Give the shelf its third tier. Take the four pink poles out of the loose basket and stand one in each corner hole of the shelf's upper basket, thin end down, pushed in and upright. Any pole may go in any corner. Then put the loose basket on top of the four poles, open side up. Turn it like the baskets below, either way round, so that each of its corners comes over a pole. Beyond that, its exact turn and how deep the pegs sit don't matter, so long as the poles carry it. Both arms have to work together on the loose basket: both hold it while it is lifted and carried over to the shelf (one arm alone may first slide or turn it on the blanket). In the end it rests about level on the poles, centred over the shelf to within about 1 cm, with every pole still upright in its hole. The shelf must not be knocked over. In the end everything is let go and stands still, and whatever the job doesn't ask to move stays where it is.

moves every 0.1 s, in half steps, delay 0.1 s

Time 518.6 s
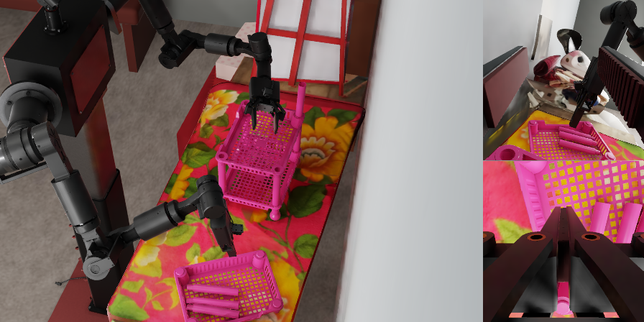C548 R494956567515598509504508400000e412898532 L519892636499491400403478503058e449911764

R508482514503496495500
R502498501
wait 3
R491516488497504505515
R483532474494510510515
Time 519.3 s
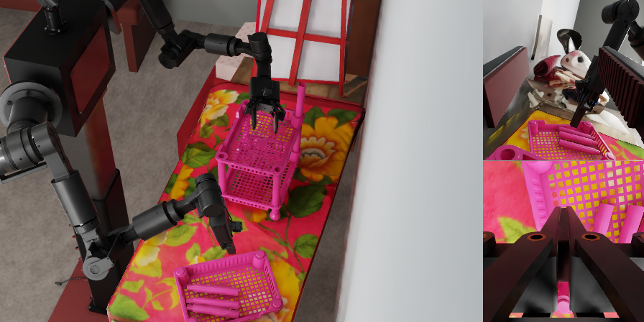C548 R494955568517598510506509401000e412898531 L519892636499491400403478503058e449911764

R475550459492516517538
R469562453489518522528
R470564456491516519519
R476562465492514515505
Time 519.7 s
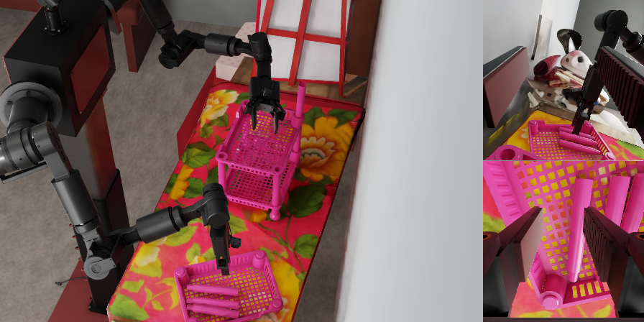C548 R489965560506600503494503400036e412898532 L519892636499491400403478503058e449911764

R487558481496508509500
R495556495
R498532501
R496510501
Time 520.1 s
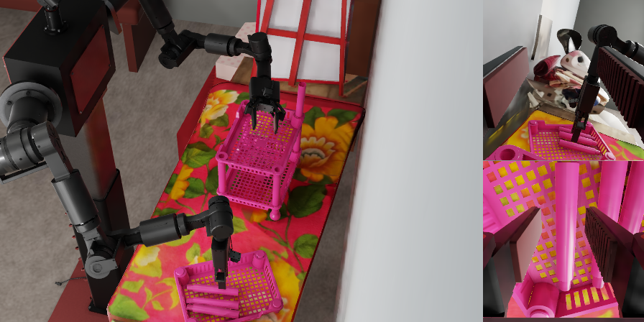C548 R487976556500600500489500401038e411899533 L519892636499491400403478503058e449911764

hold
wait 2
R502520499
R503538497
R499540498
